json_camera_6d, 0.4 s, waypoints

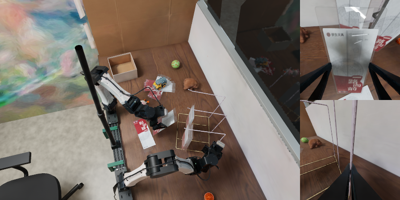R 385 242 1133, 60 -58 55, 79 53 -31, 3. L 87 122 1189, 82 29 49, 4 83 -56, 82. Camera 1240, 0 -52 -85
{"right": {"position": [0.385, 0.242, 1.133], "rotation": [0.110, -0.618, -0.778, 0.789, 0.530, -0.310], "gripper": 0.003}, "left": {"position": [0.087, 0.122, 1.189], "rotation": [0.572, -0.481, -0.664, 0.044, 0.827, -0.561], "gripper": 0.082}}

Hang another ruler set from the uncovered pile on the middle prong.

{"right": {"position": [0.385, 0.242, 1.133], "rotation": [0.109, -0.618, -0.778, 0.789, 0.530, -0.310], "gripper": 0.000}, "left": {"position": [0.137, 0.081, 1.153], "rotation": [0.096, -0.508, -0.856, -0.102, 0.850, -0.516], "gripper": 0.072}}
